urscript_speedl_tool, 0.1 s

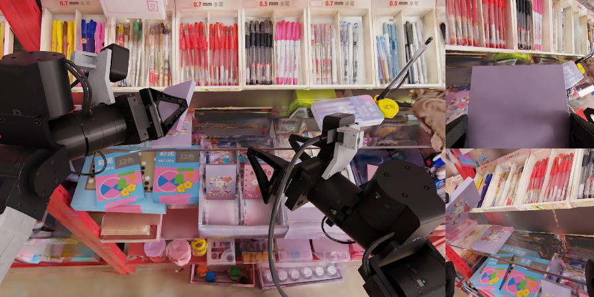R 88 379 268, -61 11 78, 76 37 54, 97. L -89 351 324, 64 38 67, 72 -59 -36, 73. Camera 712, 1 82 58, 100 -1 0

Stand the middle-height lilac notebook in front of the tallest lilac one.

speedl(in_tool([0.145, -0.035, -0.047, 0.38, 0.17, -0.01]), a=5) # right
rq_move(0) # right
speedl(in_tool([0.001, 0.097, 0.054, -0.65, 0.04, 0.05]), a=5) # left
rq_move(81) # left
